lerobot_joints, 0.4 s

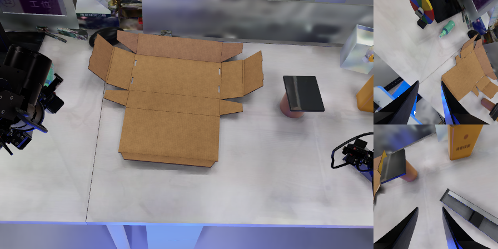R joints -31 97 62 -13 -26 -5, 412 -458 104, 71 7 -70, -15 -95 -26, 45. L joints -14 86 94 -72 -15 -68, 343 267 246, 43 15 -89, 78 -56 28, 43. Camera -4 -1 857, 51 -3 -86, 6 -100 7
{"right_j1.pos": -31.4, "right_j2.pos": 97.5, "right_j3.pos": 62.2, "right_j4.pos": -13.3, "right_j5.pos": -26.4, "right_j6.pos": -5.5, "right_grip.pos": 52, "left_j1.pos": -13.7, "left_j2.pos": 85.5, "left_j3.pos": 94.0, "left_j4.pos": -72.4, "left_j5.pos": -15.0, "left_j6.pos": -67.9, "left_grip.pos": 49}

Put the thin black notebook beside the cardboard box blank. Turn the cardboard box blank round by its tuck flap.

{"right_j1.pos": -28.4, "right_j2.pos": 95.8, "right_j3.pos": 55.8, "right_j4.pos": -0.2, "right_j5.pos": -25.1, "right_j6.pos": 10.7, "right_grip.pos": 50, "left_j1.pos": -24.4, "left_j2.pos": 90.6, "left_j3.pos": 99.0, "left_j4.pos": -79.5, "left_j5.pos": -19.5, "left_j6.pos": -87.3, "left_grip.pos": 50}
